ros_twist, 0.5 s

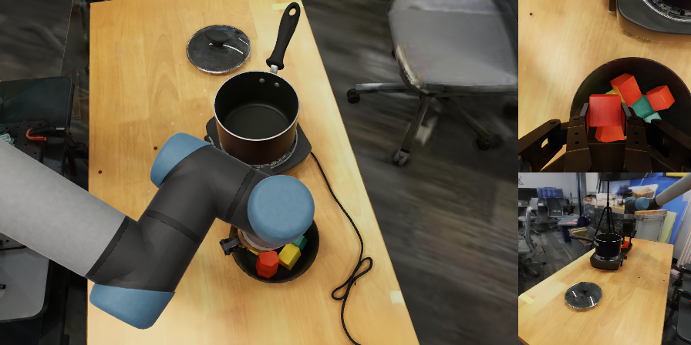R 628 -175 98, -11 22 -97, 92 39 -2, 34. Camera 621 -402 795, 3 45 -89, 100 -8 0

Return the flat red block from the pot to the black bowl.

twist: {linear: {x: 0.002, y: -0.001, z: -0.012}, angular: {x: 0.00, y: 0.00, z: 0.00}}
gripper: {position: 0.000}
